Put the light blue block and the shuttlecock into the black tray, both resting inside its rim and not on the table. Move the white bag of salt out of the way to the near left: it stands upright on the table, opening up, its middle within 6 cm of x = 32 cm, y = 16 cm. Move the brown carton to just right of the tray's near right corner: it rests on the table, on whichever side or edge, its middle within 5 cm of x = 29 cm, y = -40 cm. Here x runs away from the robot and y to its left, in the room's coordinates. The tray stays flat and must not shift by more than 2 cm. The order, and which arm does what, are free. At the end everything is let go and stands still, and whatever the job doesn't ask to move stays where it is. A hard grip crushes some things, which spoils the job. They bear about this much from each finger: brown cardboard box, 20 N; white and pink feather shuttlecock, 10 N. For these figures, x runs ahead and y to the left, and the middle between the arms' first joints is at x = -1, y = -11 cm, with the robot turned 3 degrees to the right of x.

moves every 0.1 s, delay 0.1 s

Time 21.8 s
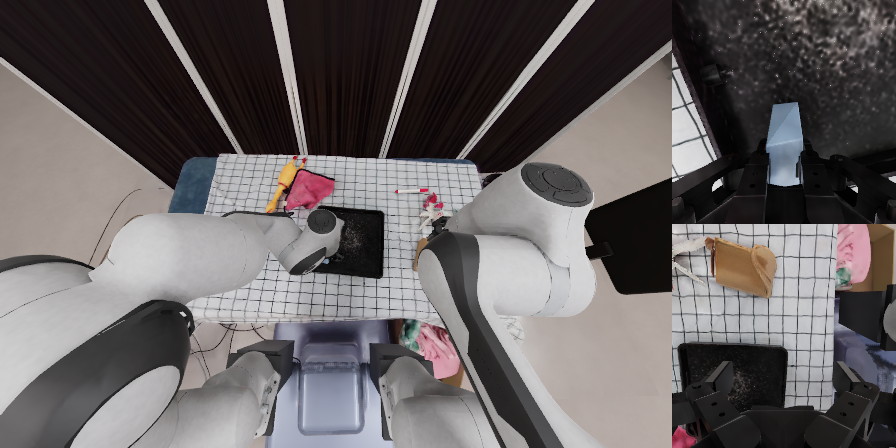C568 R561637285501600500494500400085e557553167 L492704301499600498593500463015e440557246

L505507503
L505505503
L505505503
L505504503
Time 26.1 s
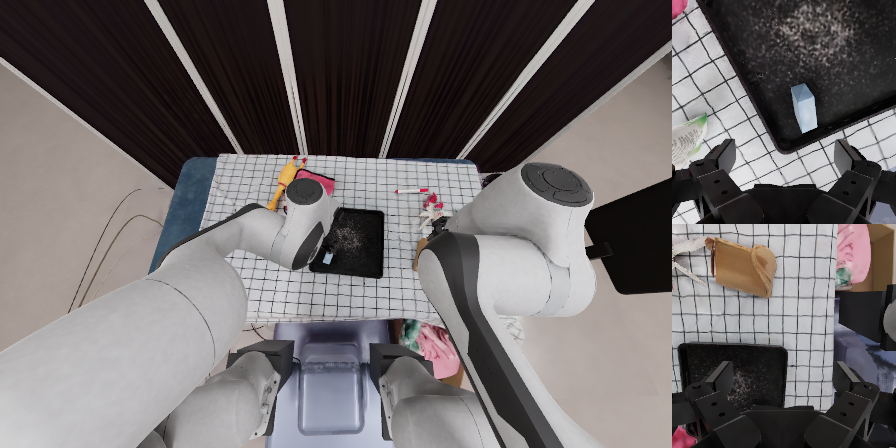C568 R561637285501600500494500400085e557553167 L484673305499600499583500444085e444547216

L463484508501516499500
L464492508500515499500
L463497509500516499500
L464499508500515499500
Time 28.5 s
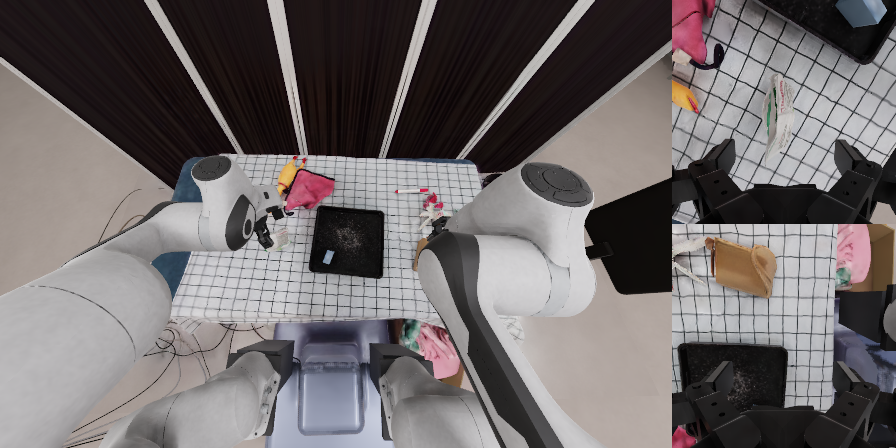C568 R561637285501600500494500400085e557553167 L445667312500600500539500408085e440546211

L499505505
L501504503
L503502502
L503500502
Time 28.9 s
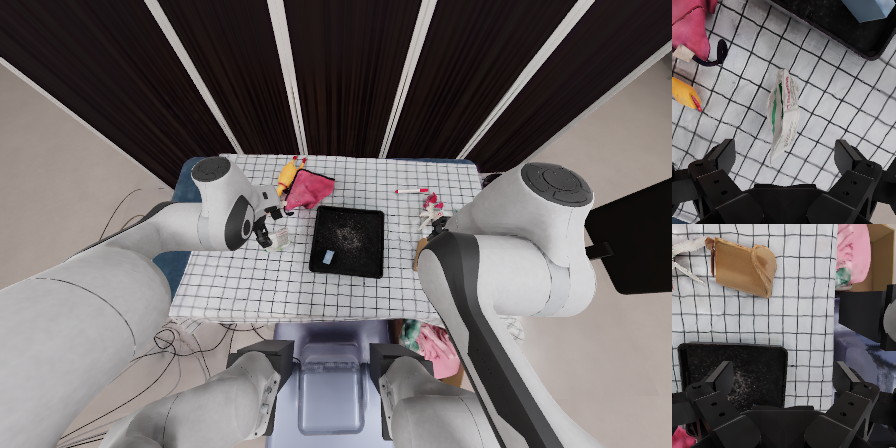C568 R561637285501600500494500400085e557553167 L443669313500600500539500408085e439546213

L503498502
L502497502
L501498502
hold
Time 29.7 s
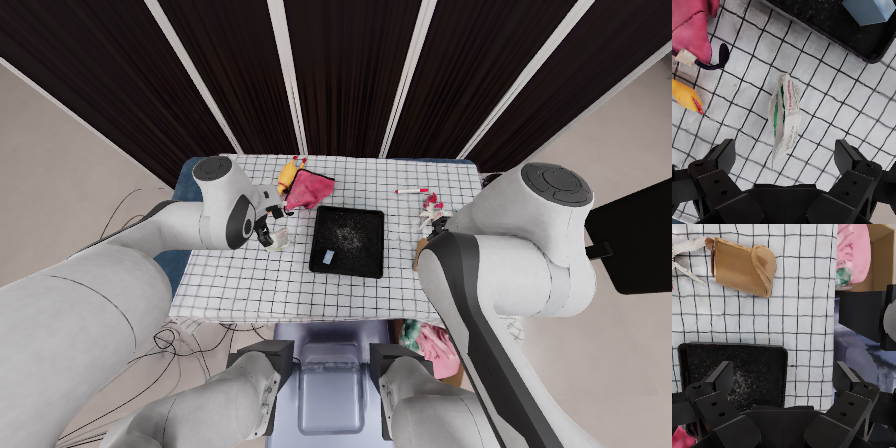C568 R561637285501600500494500400085e557553167 L444669314500600501539501408085e439546213

L501515499499497500500
L501530500499495500500
L502534500499495500500
L502544500500497500500
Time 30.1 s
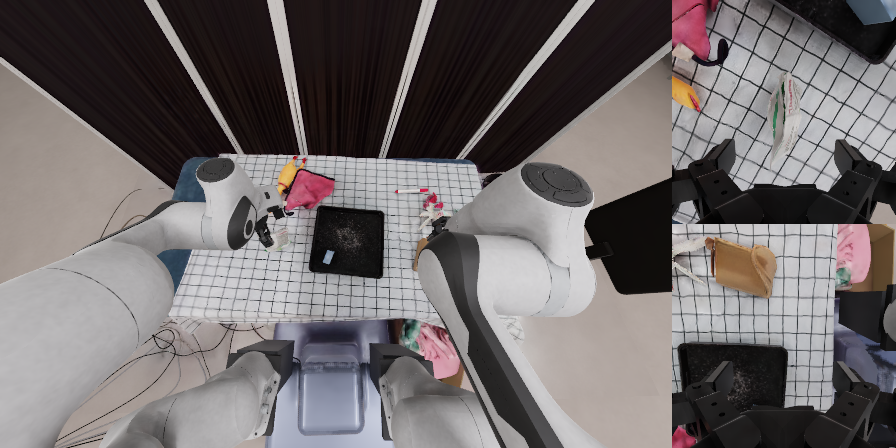C568 R561637285501600500494500400085e557553167 L444672314499600500542500409085e438546216

L502547499
L502542499
L502533499
L501525499
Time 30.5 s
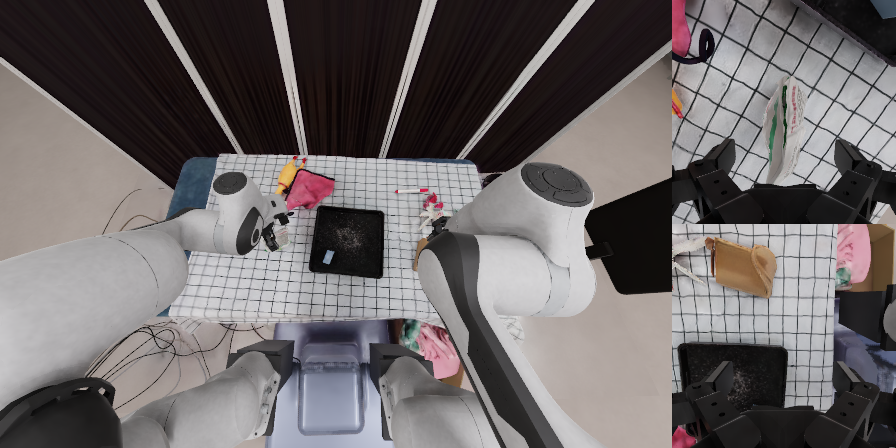C568 R561637285501600500494500400085e557553167 L444685314499600499543499410085e435548226

L499514500
L498508500
L497503500
L496500500
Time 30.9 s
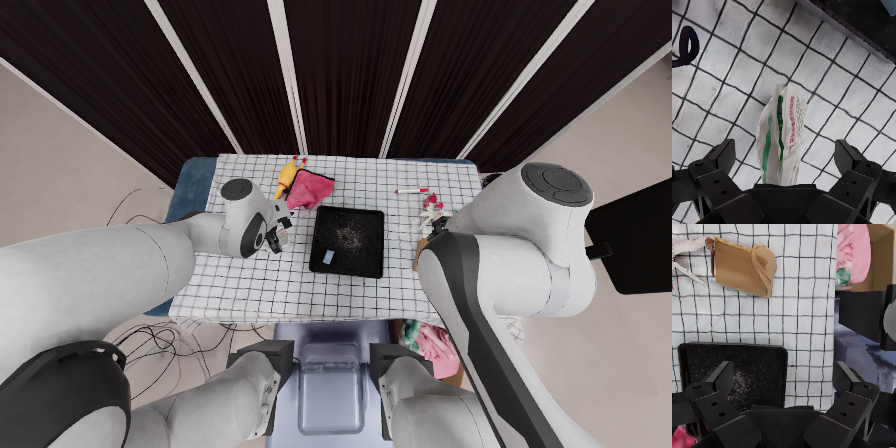C568 R561637285501600500494500400085e557553167 L445691314499600498543499410085e433549231

L496499500
L496500500
L497500500
L497500500
L497500499501500500460
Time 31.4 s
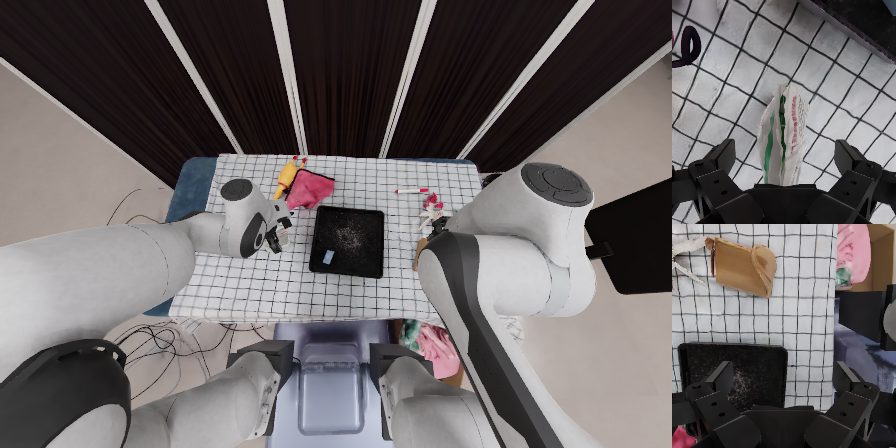C568 R561637285501600500494500400085e557553167 L445691315499600499543499410085e433549232

L497500498501500500460
L498500498501500500460
L499499499500500500460
L500498499500500500460
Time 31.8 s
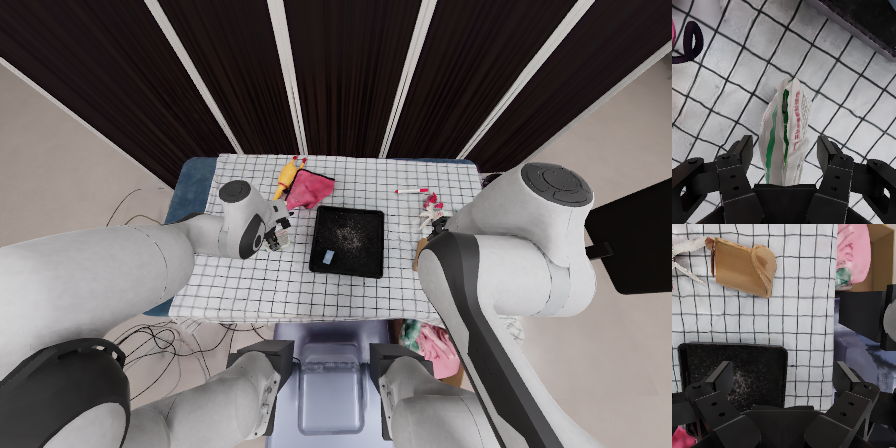C568 R561637285501600500494500400085e557553167 L444691314500600500544500410050e433549232

L501498499500501500460
L501498499500501500466
L501498499500501500466
L501498499500501500466
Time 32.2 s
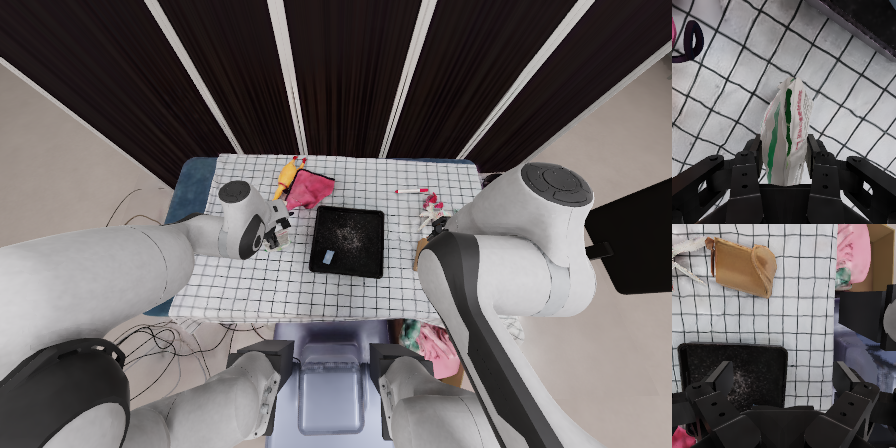C568 R561637285501600500494500400085e557553167 L444691314500600500544500410035e433549232

L501498499
L501498499
L500498499
L500498499
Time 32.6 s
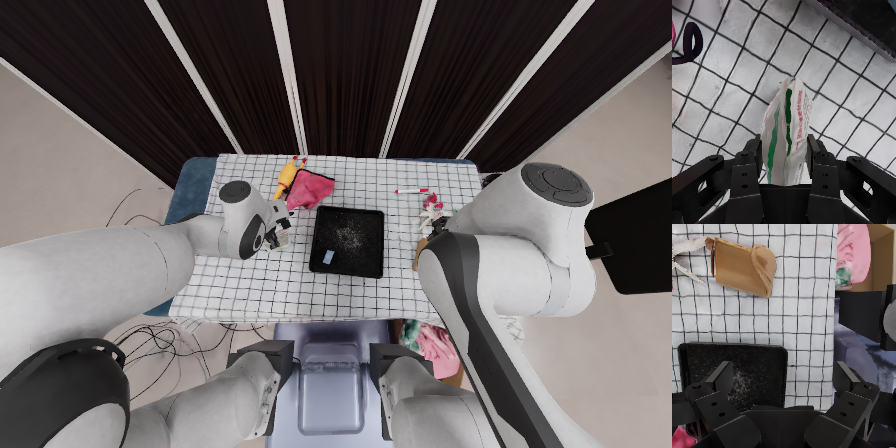C568 R561637285501600500494500400085e557553167 L444691314500600500544500410035e433549231

L499481499
L499463499
L499464500
L500470501
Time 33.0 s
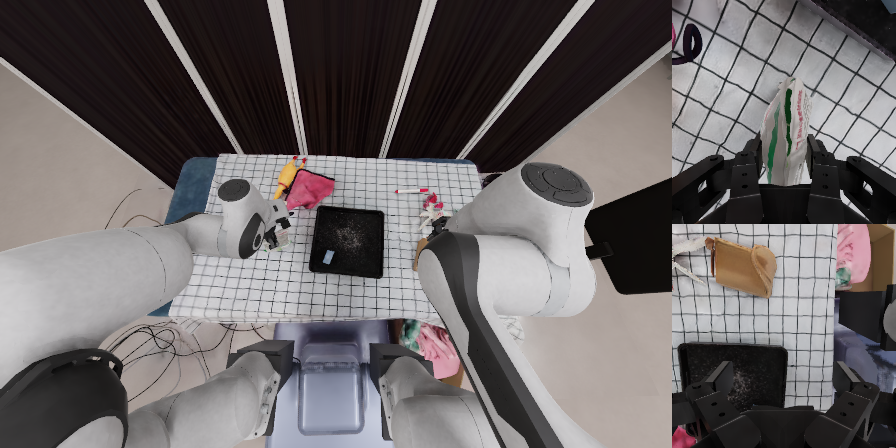C568 R561637285501600500494500400085e557553167 L444688314499600499543500410035e434549229

L501481502
L502492501
L503498500
L503500500
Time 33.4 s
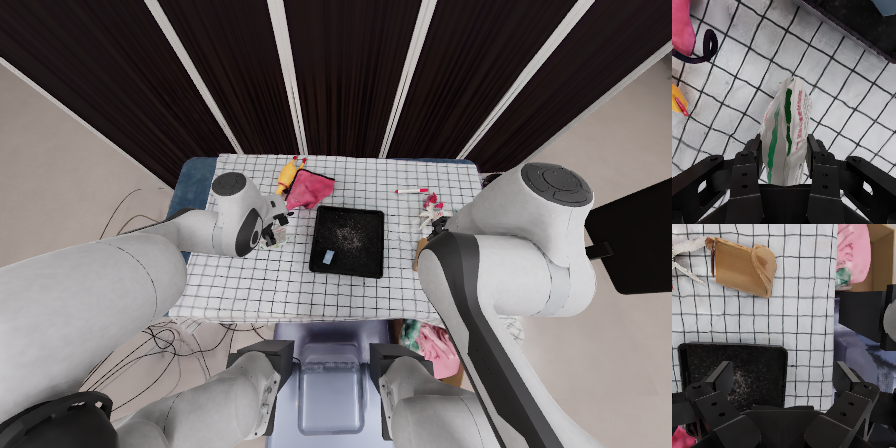C568 R561637285501600500494500400085e557553167 L444682314498600501542502409035e436547223

L502499500
hold
hold
hold
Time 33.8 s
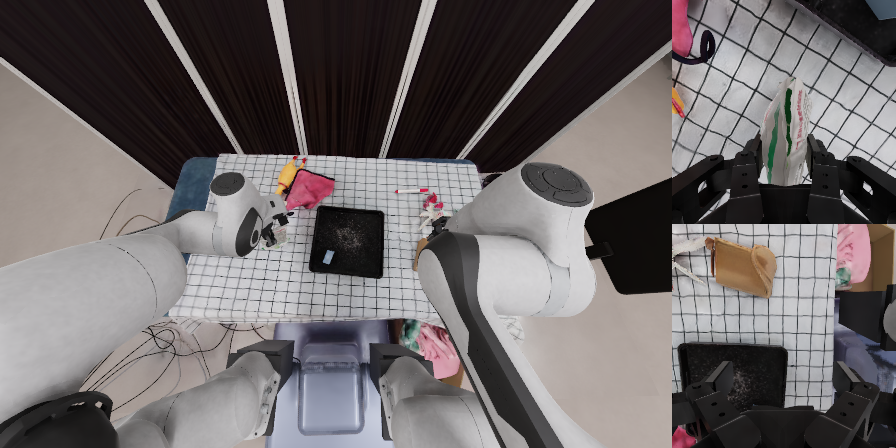C568 R561637285501600500494500400085e557553167 L444682314499600500543500410035e436547223

hold
hold
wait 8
L492500487
L485500474
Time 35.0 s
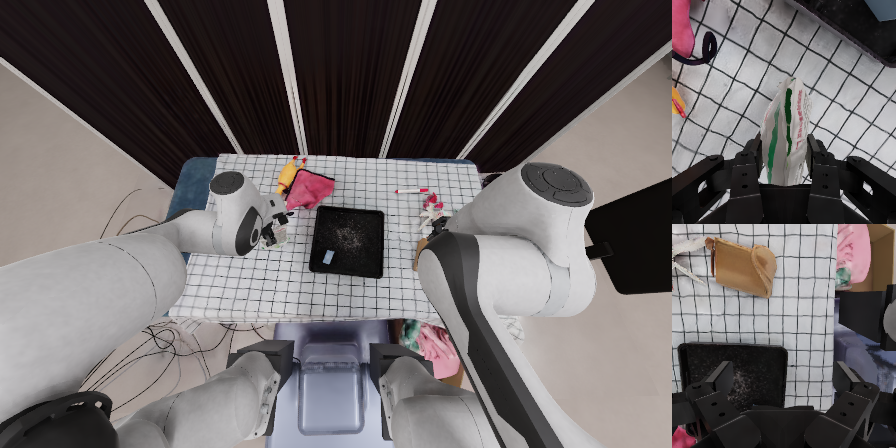C568 R561637285501600500494500400085e557553167 L444682314500600500543500410035e436547223

L480500465
L476499456
L474498453
L476497455
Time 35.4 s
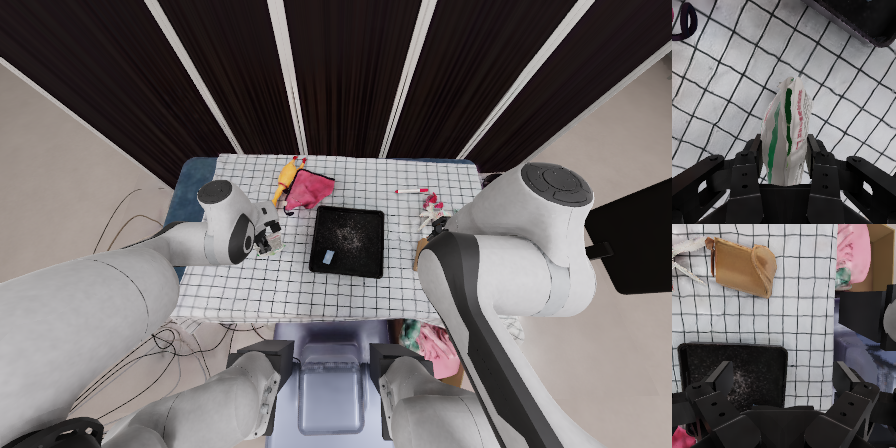C568 R561637285501600500494500400085e557553167 L439682306501600498543498410035e437546218

L476497455
L476498455502500502490
L477499457
L481505462
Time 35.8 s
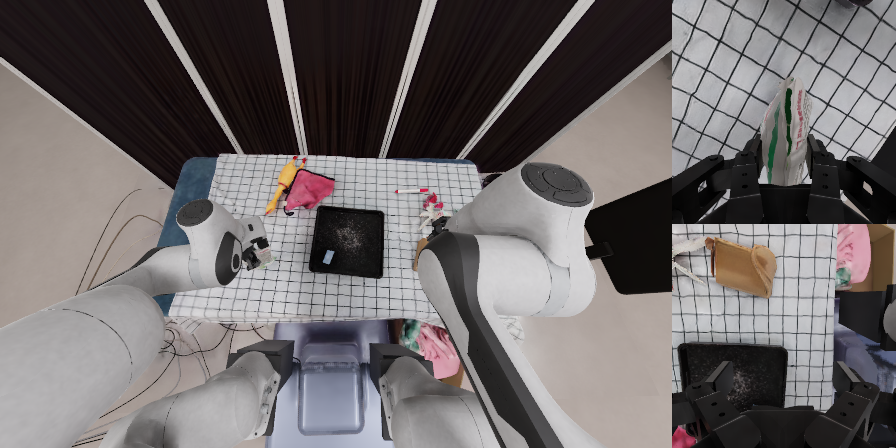C568 R561637285501600500494500400085e557553167 L432682294501600498543498410035e439545207

L485509469
L489512476
L492513483
L493512487
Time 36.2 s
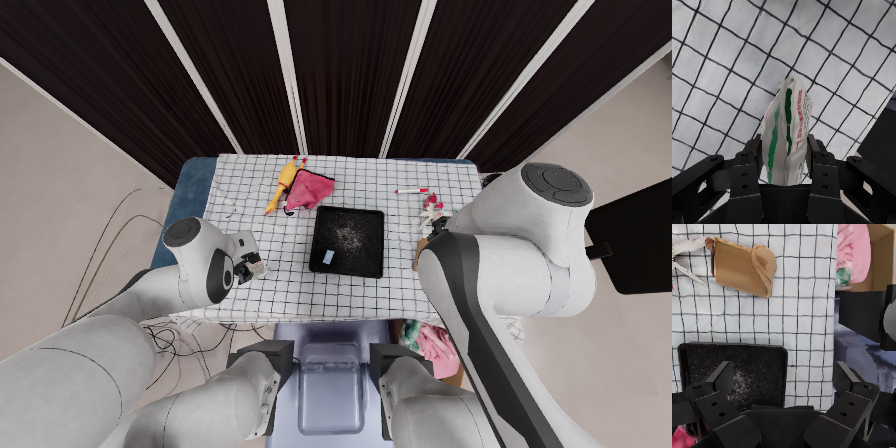C568 R561637285501600500494500400085e557553167 L427684285500600498543498410035e441546200

L495508491
L496508495
L498509498
L498511499
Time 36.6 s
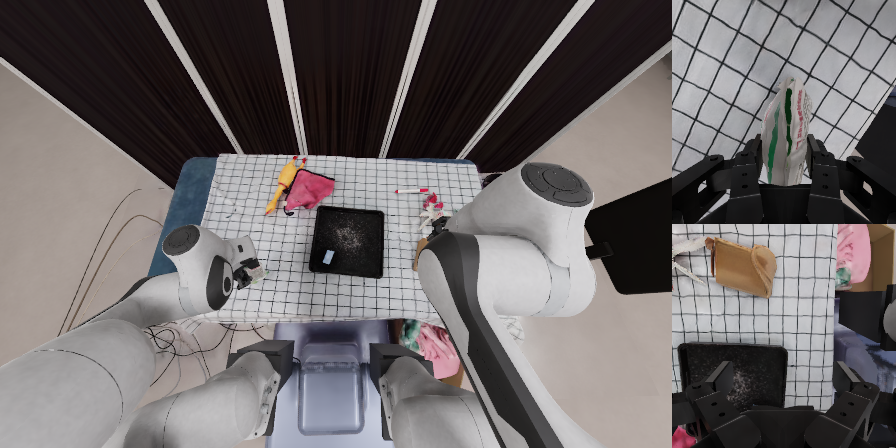C568 R561637285501600500494500400085e557553167 L426686283500600498543498410035e440546200

L499513499
L499514499
L500514499
L500513500
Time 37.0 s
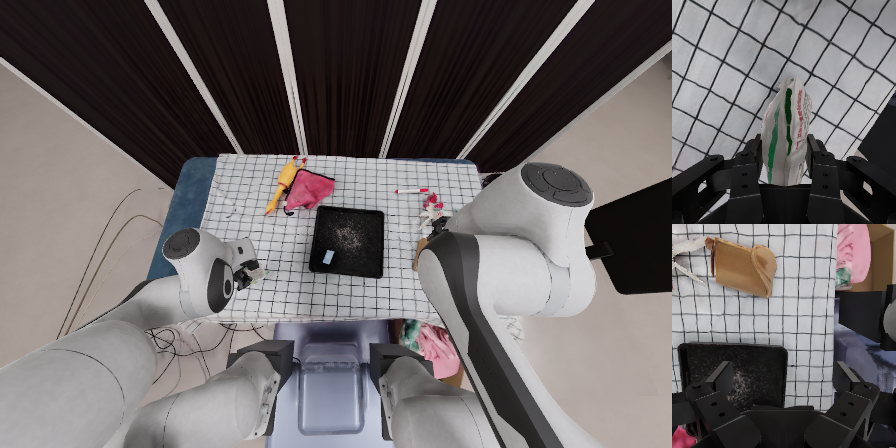C568 R561637285501600500494500400085e557553167 L426687282500600500543500410035e440546200

L500512500
L500510501
L500510501
L500509501
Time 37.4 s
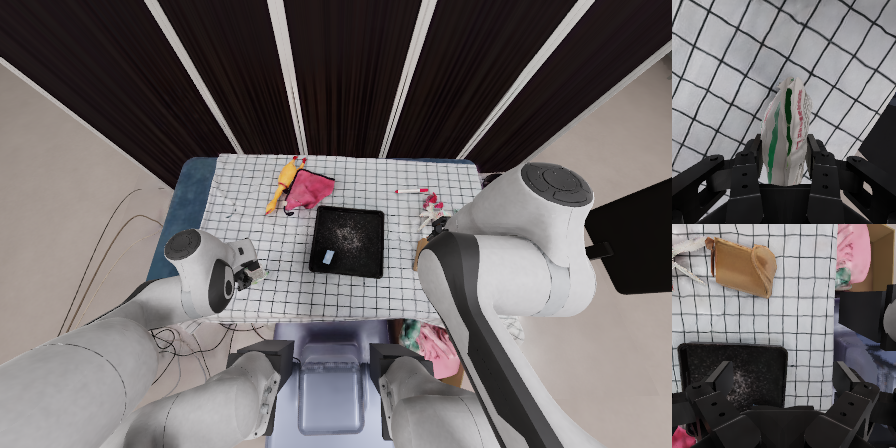C568 R561637285501600500494500400085e557553167 L426688282500600499543500410034e440546202

L500509501
L500508500500500500540
L500506499500500500540
L500504499500500500540
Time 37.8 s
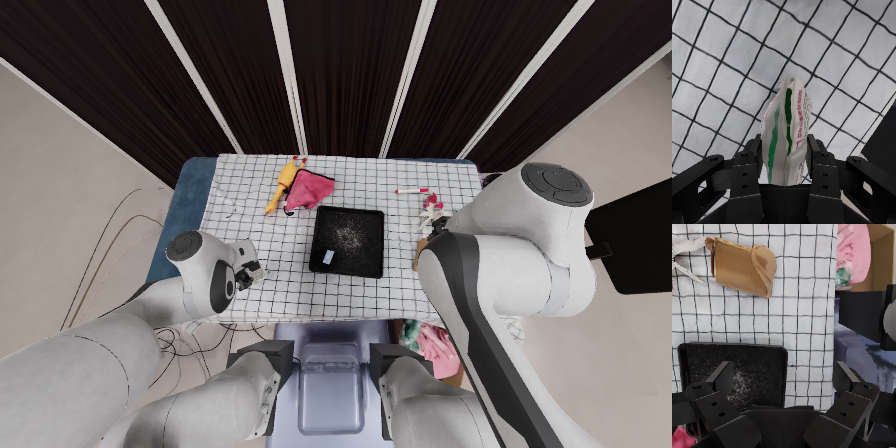C568 R561637285501600500494500400085e557553167 L426690282500600500543500410038e439545204

L500501500500500500533
L500499499500500500522
L500499499500500500510
hold
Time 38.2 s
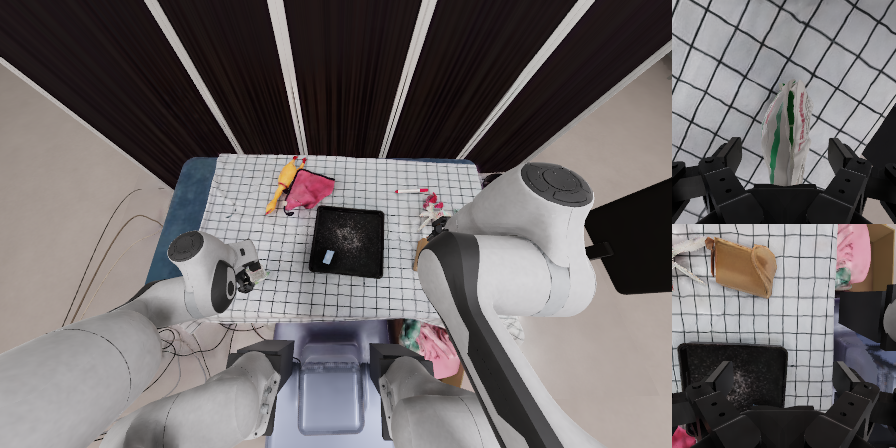C568 R561637285501600500494500400085e557553167 L426691282500600500543500410075e439545205

hold
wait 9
R504505508500495500460 L500484500
R508510515500489500460 L500469500
R512514522500485500460 L499456501
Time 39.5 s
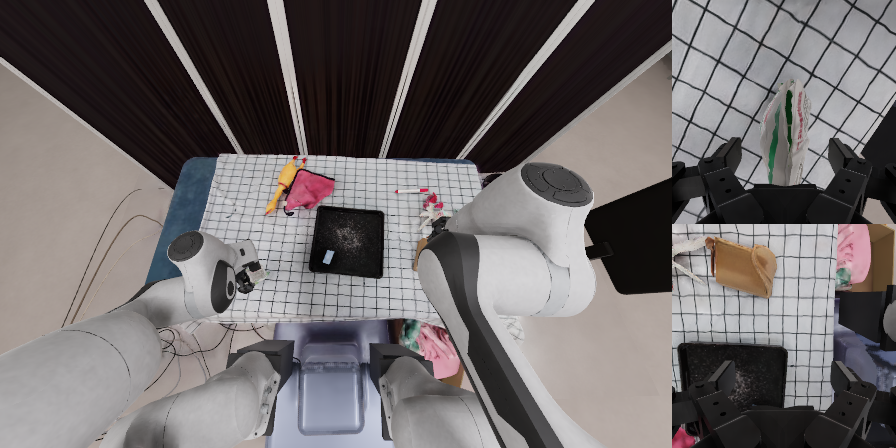C568 R561637285501600500496500400075e557553168 L426690282500600499543499410075e439546203

R516517528500483500473 L499446503
R518519531500481499487 L498442503
R517517532499481499500 L498443501
R516516534499481499500 L494446500
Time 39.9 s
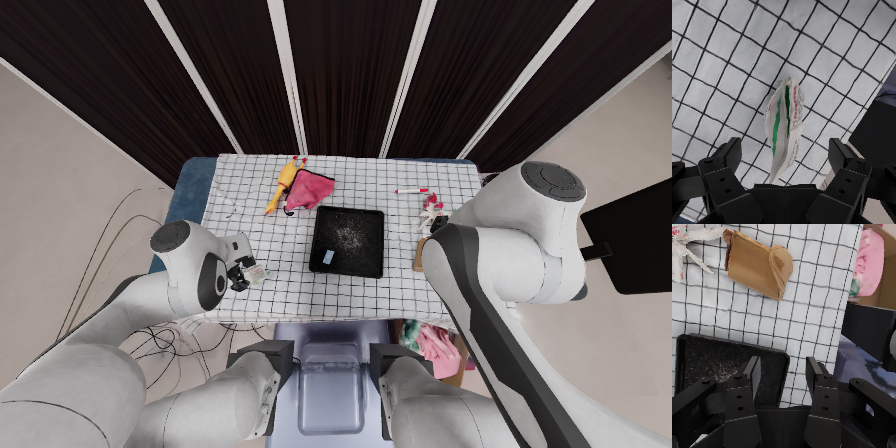C568 R565641290500600500512500401040e558551173 L426677282500600498543499410075e443548190

R516515535500480499500 L489448500
R516515535500481498500 L485452500
R517515534500481498500 L475456500
R517516534500481498500 L466459499
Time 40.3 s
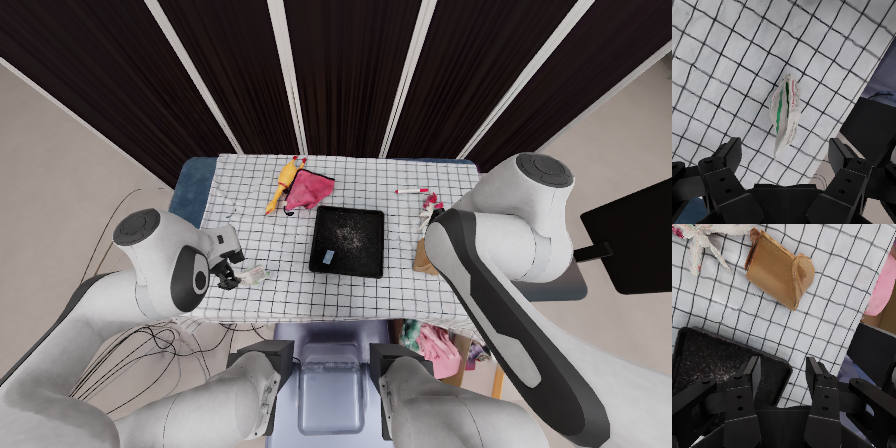C568 R569646297499600500529500404040e560548183 L425662282502600500543499410075e447551177

R516515533500481498500 L460462499
R519518537500478498500 L468473499
R521520541500476498500 L478483499499499503500
R523522544500474498500 L487492498499499503500
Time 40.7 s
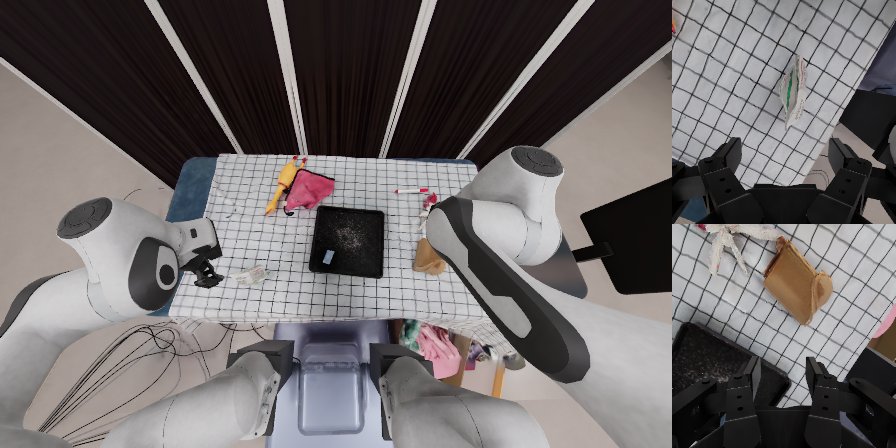C568 R573651304499600500547501412040e562546193 L417653283502600501543500410075e448553174

R524524546500473498500 L491496497498500503500
R524525547500473498500 L491497497498500503500
R523526548500473498500 L491496498499500503500
R522525548500473499500 L492496499
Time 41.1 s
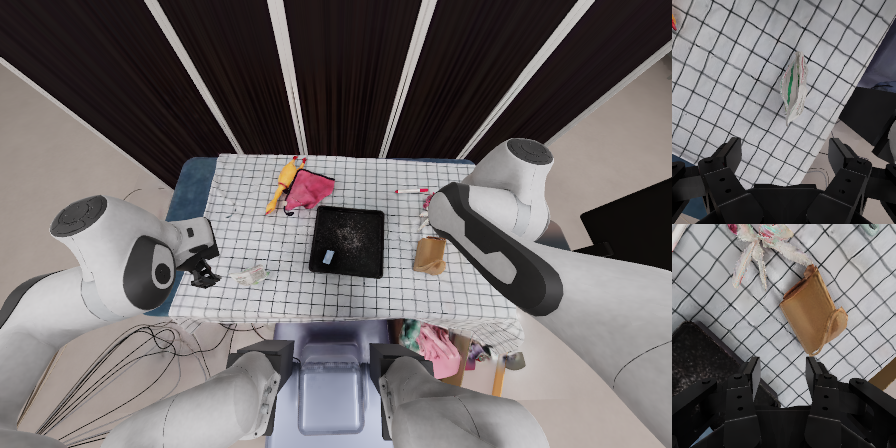C568 R579657315500600500569500427040e563546207 L416652282502600501543500410075e448553174

R521525548500473500500 L494497500
R519525548500473501500 L497498500
R519525549501474501500
R520525549501474501500
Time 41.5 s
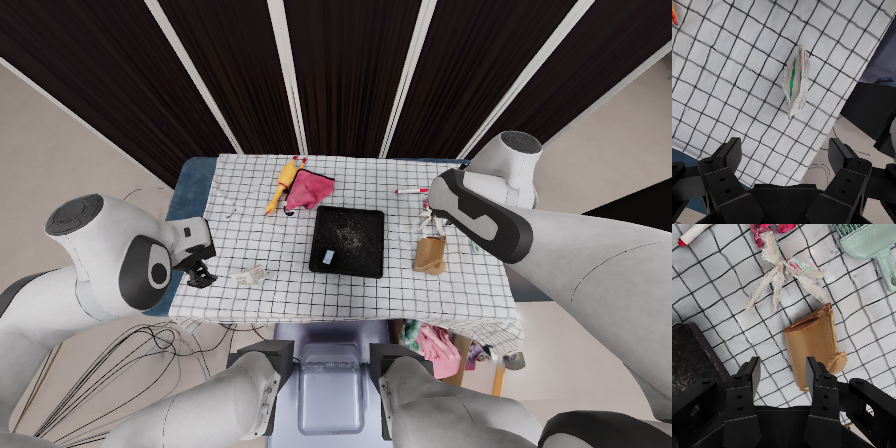C568 R586664325501600500586499449040e562548222 L414651282500600500542500409075e448553174

R521526548501474501500
R522527548501476501500
R523528547501478500500
R522526544501481500500
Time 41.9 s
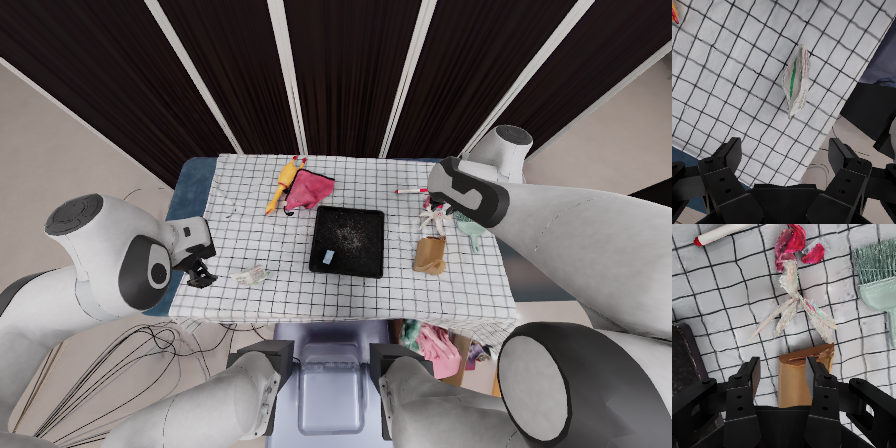C568 R591671336500600499596500473040e562552235 L414651282500600500543500410075e448553174

R515519534501488501500
R511517531502490502500
R508514528502491502500
R508512527502491502500
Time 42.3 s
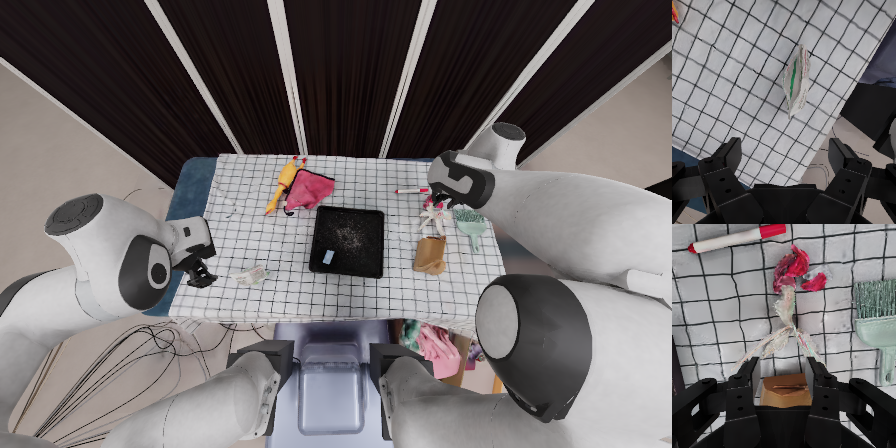C568 R596677344501600499599499486040e563557245 L414651282500600500544500410075e448553174

R507511525502492502500
R506511523502493502500
R505510520502494502500
R504509519502495502500
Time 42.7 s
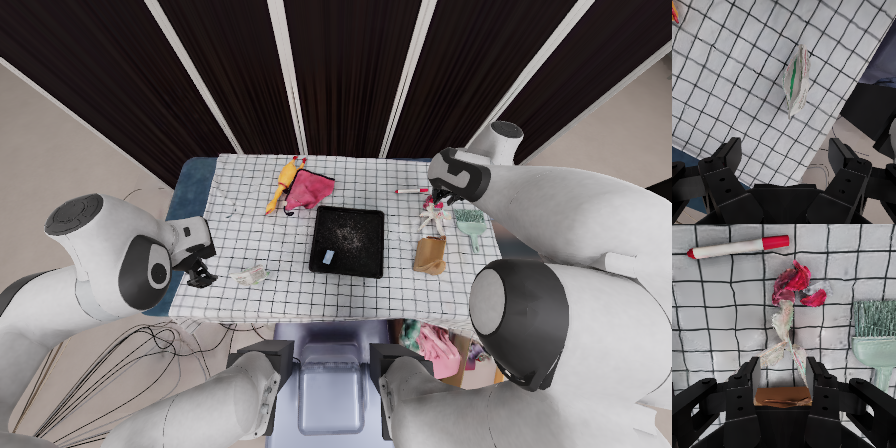C568 R598679348501600499600499493040e564560249 L414651282500600500544500410075e448553174

R504508518502495502500
R504508518502495502500
R504507517502495502500
R502506515502497502500
